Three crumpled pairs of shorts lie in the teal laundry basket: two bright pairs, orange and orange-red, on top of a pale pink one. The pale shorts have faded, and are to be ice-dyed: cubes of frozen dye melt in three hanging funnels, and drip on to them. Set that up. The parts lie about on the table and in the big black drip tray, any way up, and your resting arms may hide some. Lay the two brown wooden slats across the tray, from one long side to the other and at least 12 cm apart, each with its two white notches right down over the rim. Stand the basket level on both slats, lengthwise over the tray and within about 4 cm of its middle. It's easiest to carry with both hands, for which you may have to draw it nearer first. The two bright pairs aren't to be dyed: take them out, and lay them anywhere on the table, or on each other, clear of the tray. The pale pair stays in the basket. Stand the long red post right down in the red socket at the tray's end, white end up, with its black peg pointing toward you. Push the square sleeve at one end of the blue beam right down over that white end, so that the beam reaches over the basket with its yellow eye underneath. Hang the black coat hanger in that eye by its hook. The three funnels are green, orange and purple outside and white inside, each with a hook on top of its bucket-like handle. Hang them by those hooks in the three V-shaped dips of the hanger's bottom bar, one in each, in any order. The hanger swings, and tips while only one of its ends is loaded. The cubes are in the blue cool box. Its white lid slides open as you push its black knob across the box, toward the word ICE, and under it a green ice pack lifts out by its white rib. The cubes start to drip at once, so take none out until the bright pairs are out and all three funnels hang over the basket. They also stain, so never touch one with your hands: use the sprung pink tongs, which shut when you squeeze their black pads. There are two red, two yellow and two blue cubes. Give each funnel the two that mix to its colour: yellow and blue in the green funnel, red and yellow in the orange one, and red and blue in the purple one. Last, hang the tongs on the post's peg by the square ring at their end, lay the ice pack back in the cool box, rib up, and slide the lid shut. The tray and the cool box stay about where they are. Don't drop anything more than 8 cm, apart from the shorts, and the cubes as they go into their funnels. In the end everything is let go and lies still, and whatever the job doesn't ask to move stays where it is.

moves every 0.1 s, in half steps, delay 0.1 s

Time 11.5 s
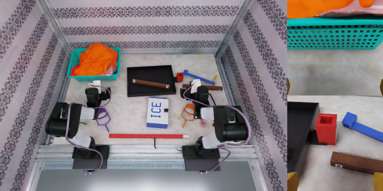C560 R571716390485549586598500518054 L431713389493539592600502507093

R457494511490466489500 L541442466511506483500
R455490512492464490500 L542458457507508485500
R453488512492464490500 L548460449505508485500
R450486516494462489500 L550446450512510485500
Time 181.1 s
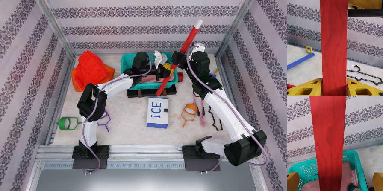C560 R550645395484527595593537505074 L541668389598513513516479403020

R498464518513500500500
R499470515511500500500
R500480511508500499500
R499490504
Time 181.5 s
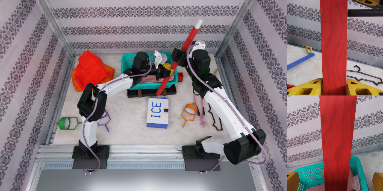C560 R550641397484523596593537507074 L541668389598513513516479403020

hold
hold
hold
hold
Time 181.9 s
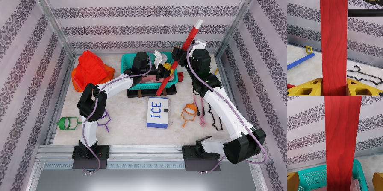C560 R550640398484521596593536507074 L541668389598513514516479403020

R498502501498500501460
R500502500498500501460
R500502500498500501460
R499504498498500501466
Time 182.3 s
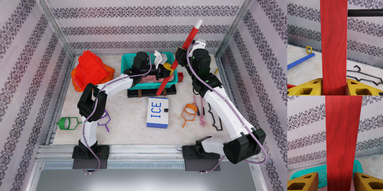C560 R550640398484521596593536507025 L541668389598513514516479403020

R499504498498500501475
R497504499498500501481
R497504499498500501481
R499504498498500501481
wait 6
L499500498500500500522
L500500500500500500522
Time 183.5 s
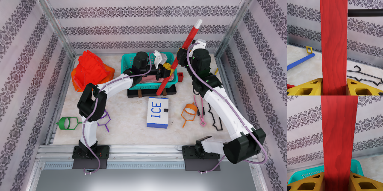C560 R550640398484521596593536507020 L541668389598513514516480403021

L500500500500500500519
R500496500
R499492503 L480498492502504499500
R499490503 L460494484504506499500
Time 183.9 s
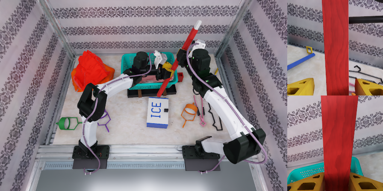C560 R551642398485524596593535506020 L541668389598513514516480403041

R499490503 L439494479503506501500
R499490503 L422488477504506501500
R502506493493496492490 L412466480512498498500
R504520486483492483490 L409456482518492496500
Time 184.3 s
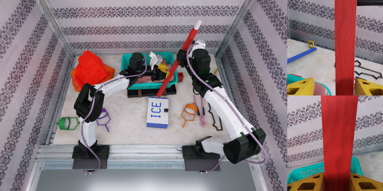C560 R551642397485524596593535506020 L532670389598515515518478404041

R513504483482488474490 L414462461520486497500
R523486481485486469490 L419468444521484499500
R528478484487486469490 L433476443521484499500
R540472494495488468490 L441474440521482499500
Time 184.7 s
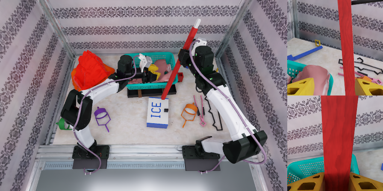C560 R553639396483529594595529508020 L521667384597515521524483404041

R549476506499486466490 L444480437519482500500
R557478516503488467490 L444488433513482502500
R560482525504492471490 L446484432515484499500
R560484532504494475490 L451486433512486498500
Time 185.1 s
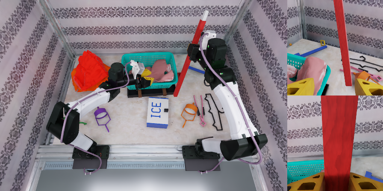C560 R562632398485529594598518510020 L511664375594513530532489406041

R564486537505496477490 L452492430510488499500
R544492527504496482490 L465496449508490499500
R529496539504496488490 L463496450510490499500
R518494557506498494490 L458502447509490497500
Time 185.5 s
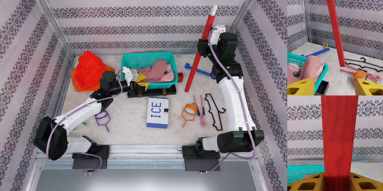C560 R573631404489529595599510508020 L505660365593509536536494407041

R523490577509500497490 L451506439509490497500
R513494585515502499490 L448498438513488495500
R495492582518502502490 L449494442513488495500
R481486577520500503490 L454504448511488496500
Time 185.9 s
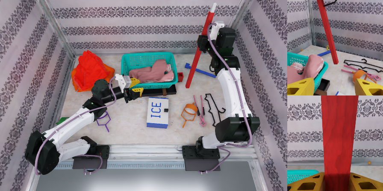C560 R576635415490530595599510507020 L498658357591504541541498409041

R482476562520502503490 L463514462506490498500
R482470545524502502490 L468528469504490501500
R487468530526504501490 L467534473503488503500
R492470524526506501490 L468534475503488503500
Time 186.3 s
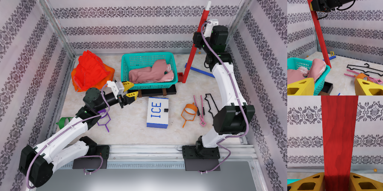C560 R572636424488524596599511510020 L491656350589497546546503411041

R494486524522506501490 L471528478503488503500
R495506523513506500490 L477530483503490503500
R497514520508506499490 L482536485499492504500
R497516516510506499490 L482540492500490506500
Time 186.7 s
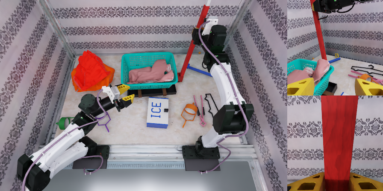C560 R571633427488516598599511510020 L487656347587493550550506414041

R496518512512506498490 L481538494503488508500
R497518510513504495490 L479536495505486509500
R498508507513504495490 L483536495503488508500
R499498504511504496490 L489534498501492508500
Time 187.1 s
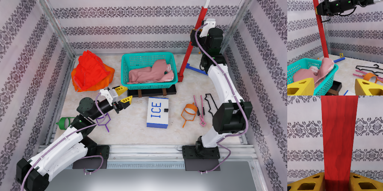C560 R570636428489513599599510510020 L485656346584491554554510417041

R501494502509504497490 L494534500498494507500
R501498502508504497490 L496534499496496508500
R503502501505504496490 L497534499496498506500
R503506501503504497490 L499534498494498506500
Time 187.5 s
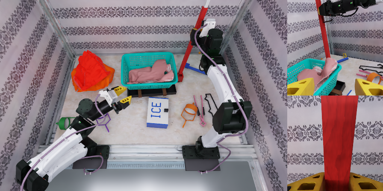C560 R570635428489509599599510510020 L484657347583492555556511418041

R502506499 L499528498496500506500
L499514498
L499506498
R499496498
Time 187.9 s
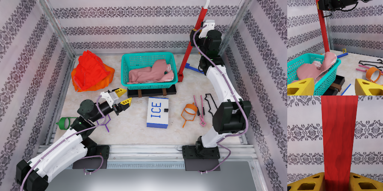C560 R570636428490509599599510509020 L484661346583495555556511418041

R499494498
R499496498
hold
hold
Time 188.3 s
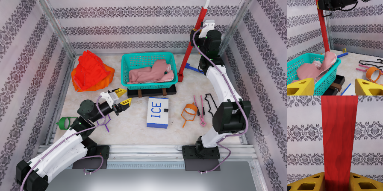C560 R570636428491509599599509508020 L484661346583495555556511418041

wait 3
R499508498
R497516497
R497524497
R497522497
R499512496
R499504496
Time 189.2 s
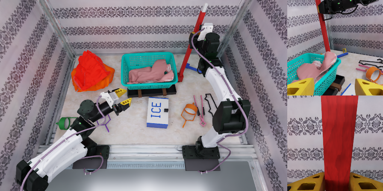C560 R570641429491511599599509508020 L484661346583495555556511418041

R501506497
R502508499
R505508502
R508506506
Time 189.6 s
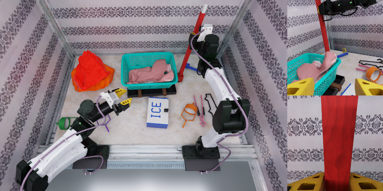C560 R570642429491509599599508508020 L484661346583495555556511418041

R510506509
R511506513
R511510513
R512514515
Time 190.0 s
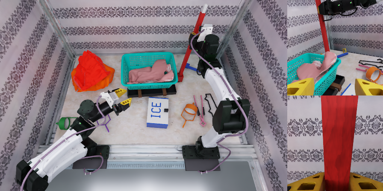C560 R570642429491509599599508508020 L484661346583495555556511418041

R507518514
R504524511
R501530508
R500534506
R500534506
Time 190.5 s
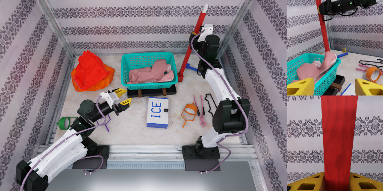C560 R570642429491507599599508508020 L484661346583495555556511418041

R500528506
R500518506
R501518508
R500518506
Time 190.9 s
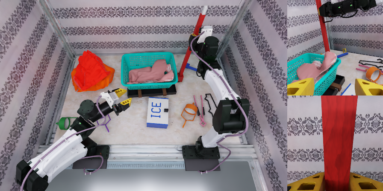C560 R570644429491508599599509509020 L484661346583495555556511418041

R500516506
R500514506
R501508504
R501506504
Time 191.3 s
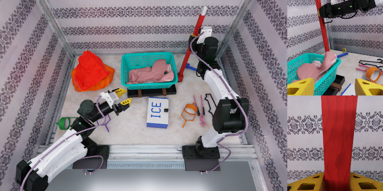C560 R570645429491508599599509509020 L484661346583495555556511418041

R501506504
R501506504
R503506503
R503506501
R503506501
R502506499
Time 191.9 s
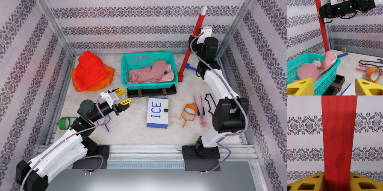C560 R570645430490507599599509509020 L484661346583495555556511418041

R502506499
R500506500
R500506500
R500506500
R500506500
R500506500
R500506500
R500504500
R500504500
R500504500
R498500494504502494490
R498494488512506492490
R491500480513506489490
R484504472512504487490
R482512466510506486490
R479518465506504487490
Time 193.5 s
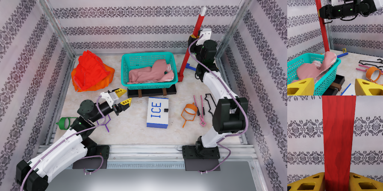C560 R569645428491500600599507509020 L484661346583495555556511418041

R482518466504504488490
R483518470502504489490
R484522472500502489490
R484524474499502492490
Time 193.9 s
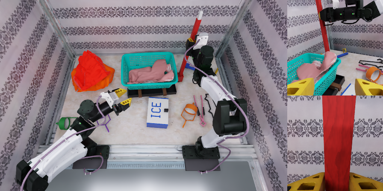C560 R567647425491497600600503509020 L484661346583495555556511418041

R488524477498502494490
R488526479496500495490
R491526480494500496490
R491526482494500496490
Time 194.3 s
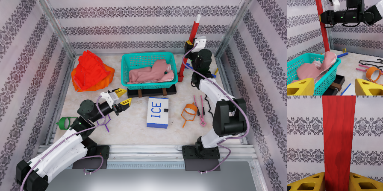C560 R565650424491495599600502509020 L484661346583495555556511418041

R490522484494500496490
R491524486492500496490
R493528487490500497490
R493532487490500497490
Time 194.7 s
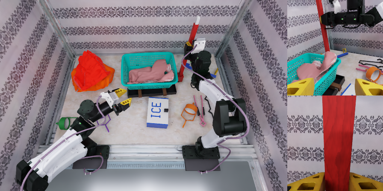C560 R565651423491495599600501510020 L484661346583495555556511418041

R492534488489500498490
R492530488489500498490
R492526490490502497490
R492524490490502497490
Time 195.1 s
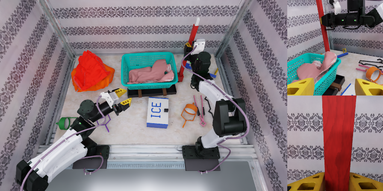C560 R565653423491496599600501510020 L484661346583495555556511418041

R492524490490500497490
R494524489490500497490
R492522490490500497490
R495520491490502497490
R497518492491502499490
R500518494491502499490
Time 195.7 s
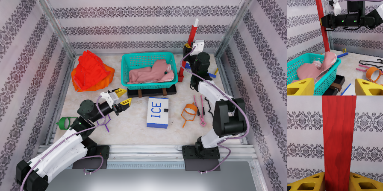C560 R564653422490496599600500510020 L484661346583495555556511418041

R502516495492500501490
R501514497492500501490
R502514499494500500490
R501514502494500500490
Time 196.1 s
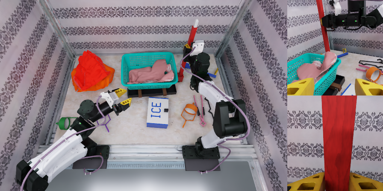C560 R564653422491497600600500509020 L484661346583495555556511418041

R501512502
R501512502
R501512502
R501512502
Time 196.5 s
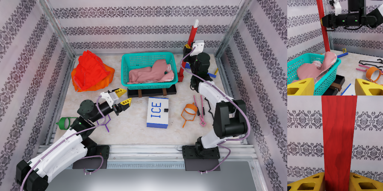C560 R564653421491497600600500509020 L484661346583495555556511418041

R501512502
R501506502498500501520 L495480504503496490500
R500500500500500500520 L490462508506492481500
R500498500502500499517 L485436512511490471500
R501452502520500503500 L482418515513488464500
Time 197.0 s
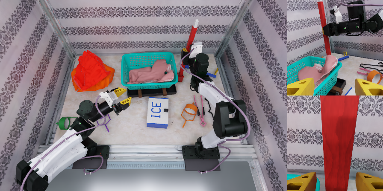C560 R564662421491510599600499509039 L484658347582490556557511418041

R502426482529502504500 L473408507515486459500
R505424460531502504500 L465404502516486456500
R508418440533502503500 L462414501513486459500
R505394430540502505500 L466426499511488464500
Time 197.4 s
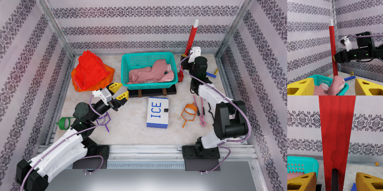C560 R565672415492520598600499509039 L480645348574469559564506423041

R498392429538496499500 L475452502506492475500
R492412429531490491500 L484470502503494484500
R501404444524488477500 L492484501500498489500
R507386461521484465500 L494492502498498494500
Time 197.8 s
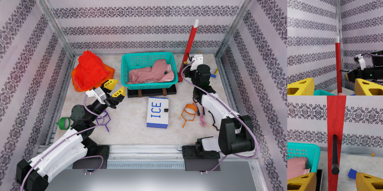C560 R566671403492523597599494510039 L477639347569460560566503425041

R520366491521482458500 L497496503
R531348515523480456500 L497500503
R519352523529482468500
R521372529525480468500
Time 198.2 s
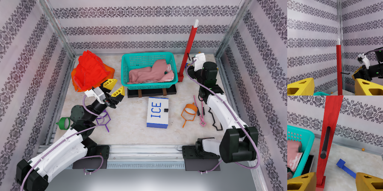C560 R572664401492532595596477516039 L477638347568459560567502426041

R528402537518478466500
R550418550512478462500
R561430557510476462500
R536434547515476469500
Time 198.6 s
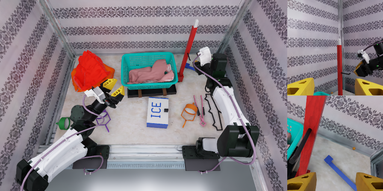C560 R581664404491543590591466525039 L477638348568459561567501426041

R532446548514476474500
R534452554515476476500
R541452562515476476500
R549462567515478476500
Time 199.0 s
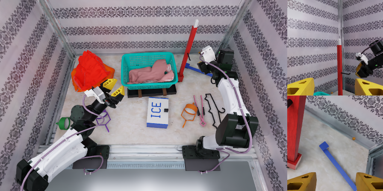C560 R588670407489556582585462536039 L477638348568459561567501426041

R544470569513478476500
R541478574511478477500
R530460566519482481500
R527466569519482483500
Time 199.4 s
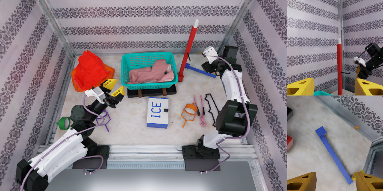C560 R594678411489566575580462546039 L477639348568459561567501426041

R527474575517482481500
R534486590514482480500
R530476578517484483500
R525486576516484486500
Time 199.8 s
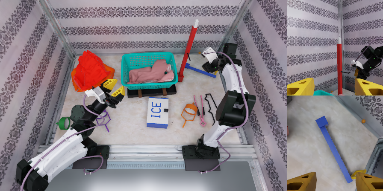C560 R597686415488573567576463554039 L477639348568460561567501426041

R521490582515482484500
R520496593515480484500
R516514594511478483500
R513522591507476483500
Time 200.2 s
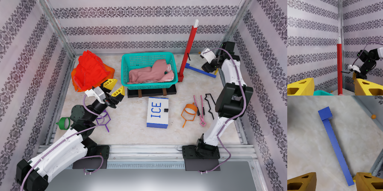C560 R598694420486580558570467563039 L477639348568460561567501426041

R511512585508478482500
R510516581508476480500
R503516575508474480500
R499514575508474482500
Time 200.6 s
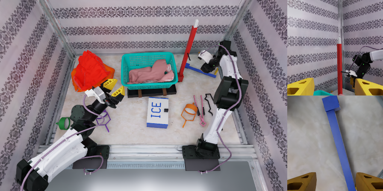C560 R600705425485587546562472574039 L477639348568460561567501426041

R500514566509476484500
R500508559509478484500
R503502556512480485500
R504498558514482486500
